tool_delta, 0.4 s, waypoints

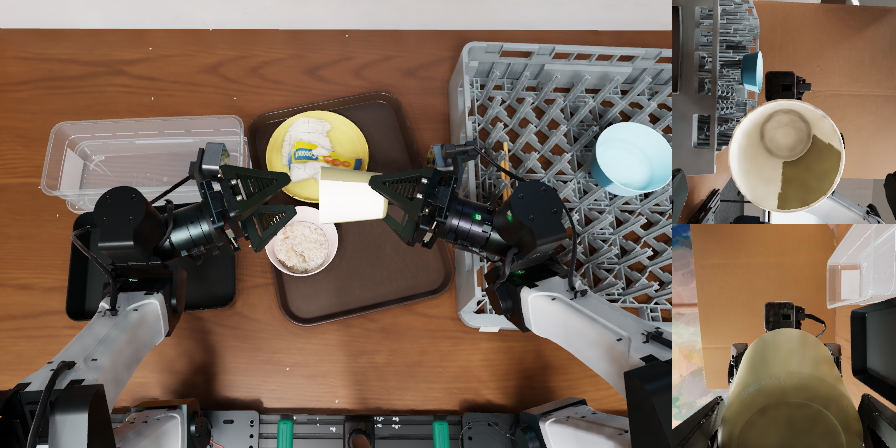R 54 564 241, -95 1 32, 0 100 -2, 62. L -68 560 236, 93 1 36, 0 -100 3, 93. Camera 789, 0 94 34, 100 0 0

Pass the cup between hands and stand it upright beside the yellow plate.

R500500500500500500459 L480501560499499500501
